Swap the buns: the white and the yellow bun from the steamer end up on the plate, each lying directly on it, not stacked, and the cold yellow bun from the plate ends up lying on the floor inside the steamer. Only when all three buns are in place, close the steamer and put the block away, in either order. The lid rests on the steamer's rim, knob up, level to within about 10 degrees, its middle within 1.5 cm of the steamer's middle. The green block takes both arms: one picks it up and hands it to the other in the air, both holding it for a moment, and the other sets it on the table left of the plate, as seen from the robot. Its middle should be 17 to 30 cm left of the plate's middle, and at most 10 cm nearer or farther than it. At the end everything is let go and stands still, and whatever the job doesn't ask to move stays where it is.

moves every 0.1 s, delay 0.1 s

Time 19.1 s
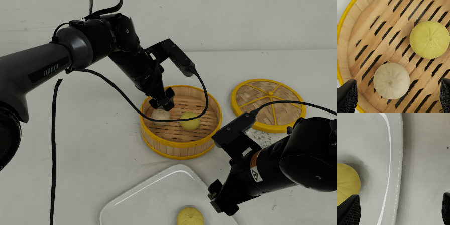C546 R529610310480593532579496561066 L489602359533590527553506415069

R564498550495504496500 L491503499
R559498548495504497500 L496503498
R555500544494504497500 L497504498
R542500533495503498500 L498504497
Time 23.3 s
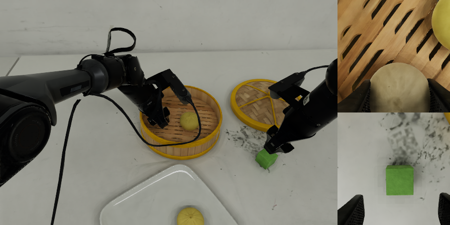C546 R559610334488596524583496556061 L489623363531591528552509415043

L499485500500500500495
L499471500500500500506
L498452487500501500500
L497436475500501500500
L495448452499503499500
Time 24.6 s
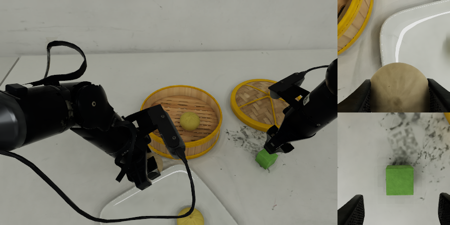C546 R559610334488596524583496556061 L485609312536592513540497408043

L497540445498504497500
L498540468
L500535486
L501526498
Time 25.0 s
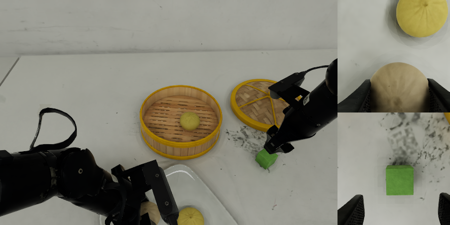C546 R559610334488596524583496556061 L484621294539592508535493407043

L501522501
L500514500
L499507499
L499504498
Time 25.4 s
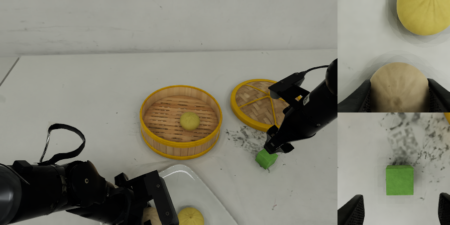C546 R559610334488596524583496556061 L485627295540591510535495407043

L499503498
L499503498
L499503498
L499503498
L499502498
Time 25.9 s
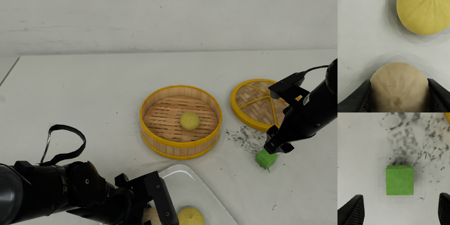C546 R559610334488596524583496556061 L485627295540591510535495407043

hold
hold
hold
hold
L500499500500500500528
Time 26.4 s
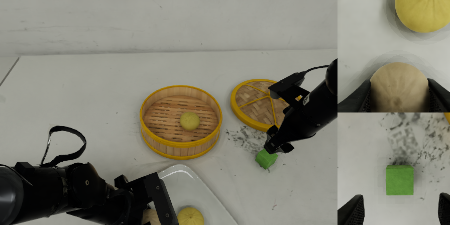C546 R559610334488596524583496556061 L485628294540591510536494407043

L500499500500500500528
L500499501500500500517
hold
hold
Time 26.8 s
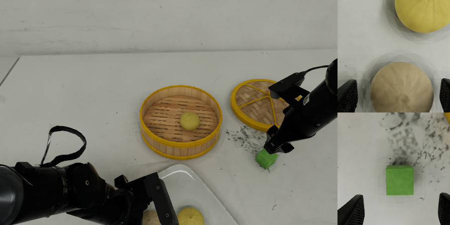C546 R559610334488596524583496556061 L485628294540591510536494407069

hold
L497487499
L494474498
L490452503503499498500
L487437508505498495500
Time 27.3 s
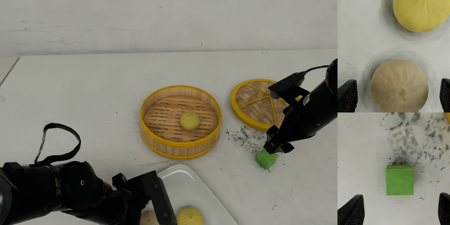C546 R559610334488596524583496556061 L484623294540591510535495406069

R499510502 L484430521510496489500
R498520503 L483429531514495484500
R497534505 L483429537518495481494
R496544505 L486428540520495478494
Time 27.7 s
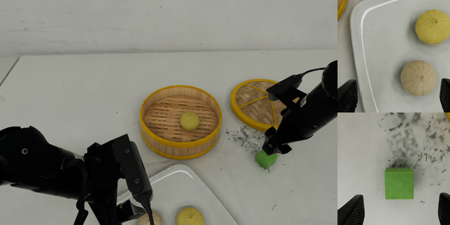C546 R559614335489596524583496556061 L479603301549584522539501408068

R496539504 L488433536518496480494
R497530503 L490438532517496481500
R497521502 L494453522512497486500
R497518501 L496465515509498489500
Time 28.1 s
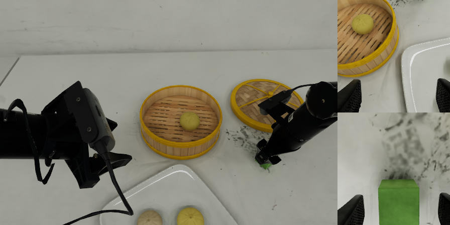C546 R559625336489597523583496555061 L475584313563567540546509412062

R498512500 L499478508506500494500
R499507499 L500486504504500496500
R499503498 L501490502502500498500
R499503497 L500492501
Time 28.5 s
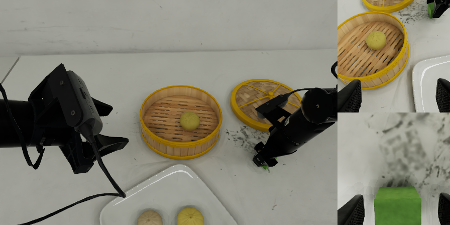C546 R558628337488596524583496555061 L474579316566561544547511413062

R499503497 L500492501
R500502498 L500493501
L501494501
L501496500
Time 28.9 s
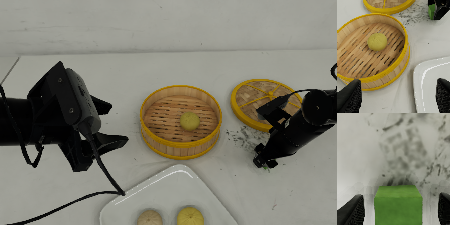C546 R559629337489596524583496555061 L474578317566560544547512413062

L500497500
hold
hold
hold
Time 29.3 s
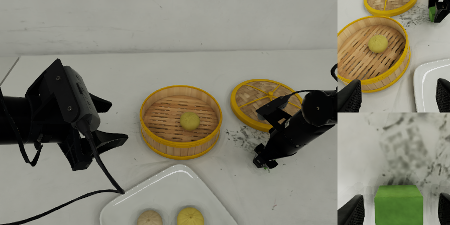C546 R559629336489596524583496555061 L474577317567560545548512413062

hold
R499499500500501500464
R499499500500501500464
R500499500500501500478
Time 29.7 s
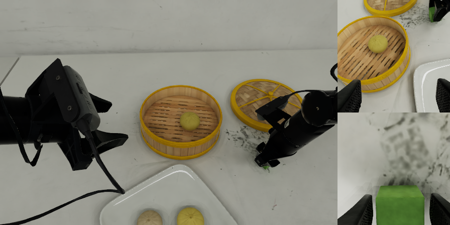C546 R558629336488596524583496555047 L474577317567560545548512413062

R501500500500500500495
R501499500500500500495
R501499501500500500495
R501485501503501502504
R501471500505500503500
R490450498505500509500
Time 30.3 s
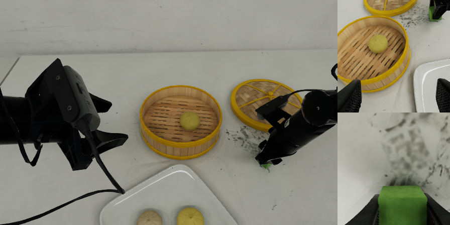C546 R558627337488596526583496555031 L474577317567560545548512413062

R481437495504499514500
R459439492497498522500
R442446491491497527500
R428456489486497531500
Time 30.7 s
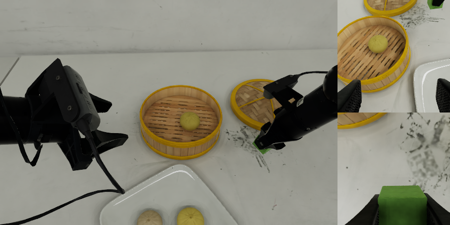C546 R550610335472592528583509555031 L474577317567560545548512413062

R421463487483496533500
R417468485481495533500
R417469484481494533500
R417467485482494533500
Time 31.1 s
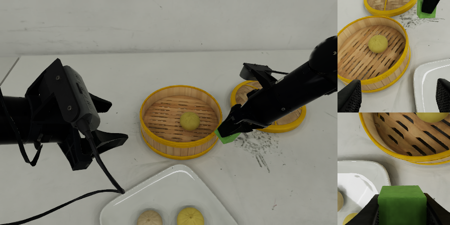C546 R524600332441580512573546550031 L474577317567560545548512413062

R418466485482494534500
R423467486484495532500
R429468487485496530500
R446474490489496524500
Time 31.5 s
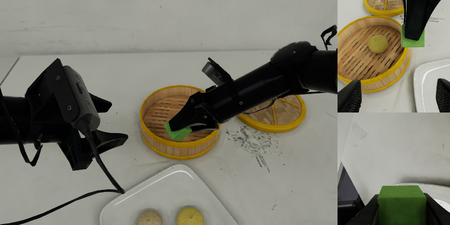C546 R498592327417556496550577539031 L474577317567560545548512413062

R461479493493497518500
R479485496497497511500
R490489497500497506500
R495491498501497504500
